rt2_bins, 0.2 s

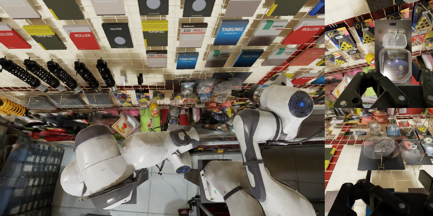R 348 -337 868, 48 0 -88, 1 100 0, 88. L 287 -35 558, 78 9 -62, -10 -96 -27, 62. Camera 32 20 1640, 30 1 -95, -1 -100 -1

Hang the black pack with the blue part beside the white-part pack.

0 128 128 128 128 128 128 0 136 128 132 114 95 121 192
